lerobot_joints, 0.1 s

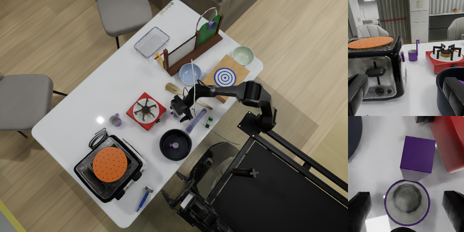R joints 25 120 -84 35 39 -69, 393 -16 34, 14 48 -87, 96 -27 0, 79. L joints -2 3 0 -3 6 5, 186 284 177, 100 -2 -4, -2 -99 -12, 87. Camera 216 227 1154, 16 -19 -97, -77 -64 0
{"right_j1.pos": 24.8, "right_j2.pos": 119.6, "right_j3.pos": -84.2, "right_j4.pos": 34.5, "right_j5.pos": 39.1, "right_j6.pos": -68.5, "right_grip.pos": 91, "left_j1.pos": -2.0, "left_j2.pos": 3.1, "left_j3.pos": 0.0, "left_j4.pos": -2.6, "left_j5.pos": 6.5, "left_j6.pos": 5.0, "left_grip.pos": 100}

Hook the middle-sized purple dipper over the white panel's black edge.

{"right_j1.pos": 24.8, "right_j2.pos": 119.7, "right_j3.pos": -84.1, "right_j4.pos": 34.9, "right_j5.pos": 38.9, "right_j6.pos": -68.8, "right_grip.pos": 87, "left_j1.pos": -2.0, "left_j2.pos": 3.1, "left_j3.pos": 0.0, "left_j4.pos": -2.6, "left_j5.pos": 6.5, "left_j6.pos": 5.0, "left_grip.pos": 100}
